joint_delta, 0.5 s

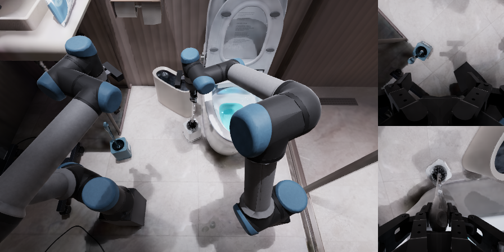R joints -156 -67 95 -117 -96 -60, 509 -1 434, 3 -9 -100, 99 -11 4, 25. L joints -205 -116 116 -88 -89 17, 330 352 608, -2 3 -100, -66 -75 -1, 85. Camera -160 20 1291, 50 1 -86, 1 -100 0

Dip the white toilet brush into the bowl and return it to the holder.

R500554546400500501476
